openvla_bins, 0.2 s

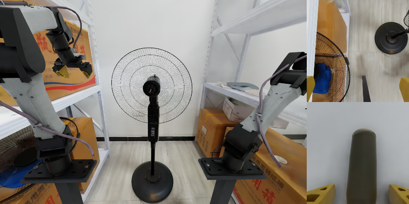R 856 30 534, 63 66 41, 15 42 -90, 55. L -383 -132 560, -3 68 73, 100 1 4, 94. Camera 1127, 2 -95 -32

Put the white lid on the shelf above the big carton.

129 132 129 127 127 129 152 128 128 128 128 128 128 255
